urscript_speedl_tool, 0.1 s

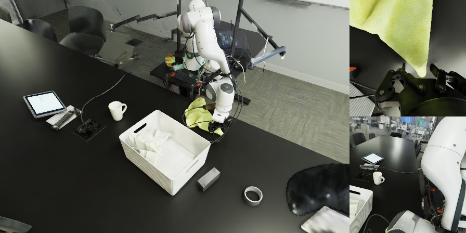R 265 1052 956, 0 100 0, 97 0 26, 77. Camera 1061, 0 69 72, 100 0 0

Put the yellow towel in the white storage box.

speedl(in_tool([-0.010, 0.004, 0.005, 0.01, -0.04, 0.07]), a=5)
rq_move(42)
